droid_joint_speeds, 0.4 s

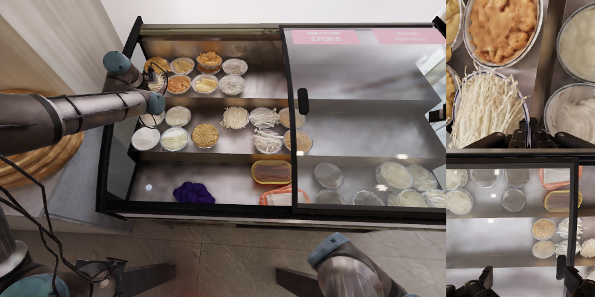R joints 44 -126 111 -94 -70 -42, 373 -467 492, 47 2 -89, 0 100 2, 88. L joints 76 -52 91 -156 -78 -111, 796 390 145, 47 8 -88, -87 -15 -48, 6. Camera 115 -20 798, 49 4 -87, 4 -100 -2

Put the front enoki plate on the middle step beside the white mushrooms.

[0.00, 0.00, 0.00, 0.00, 0.00, 0.00, 0.00, -0.17, -0.28, 0.12, 0.16, 0.04, -0.09, 1.00]
